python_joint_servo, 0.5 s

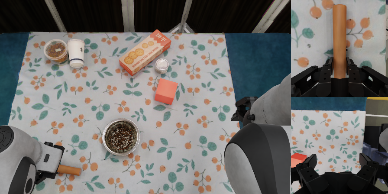R joints 0 -40 -1 -154 -1 112 44, 327 -254 309, -2 -1 -100, -100 -2 2, 85. L joints 3 2 8 -171 8 167 57, 283 299 29, -10 2 -99, -98 18 11, 25. Camera 229 -17 831, 36 -2 -93, -1 -100 2
right.servo_j([0.005, -0.696, -0.012, -2.684, -0.019, 1.962, 0.769])
right.gripper.move(0.085)
left.servo_j([0.049, 0.044, 0.133, -2.976, 0.146, 2.917, 1.003])
left.gripper.move(0.025)

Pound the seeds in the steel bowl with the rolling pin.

left.servo_j([0.038, -0.266, 0.146, -2.976, 0.013, 2.590, 1.119])
left.gripper.move(0.000)
